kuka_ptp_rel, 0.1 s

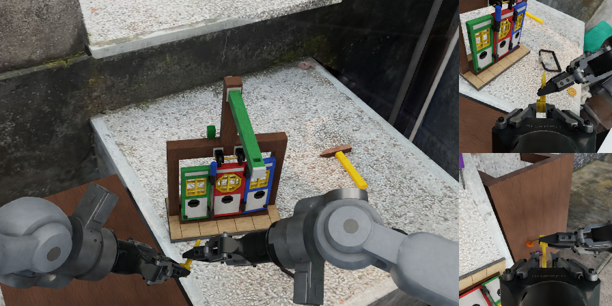R joints -144 -33 109 114 -24 27 -26, 475 -13 165, 31 72 -62, -26 69 68, 19. L joints 104 55 -56 -114 -134 15 12, 462 1 148, 28 -65 -70, -73 -63 29, 15. Camera 2 3 869, 71 -10 -69, -7 -100 7

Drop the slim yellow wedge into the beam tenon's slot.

R: PTP_REL {A1 0.23, A2 0.59, A3 0.07, A4 0.22, A5 0.14, A6 0.51, A7 -0.04}
R: GRIP(20.2)
L: GRIP(0.0)
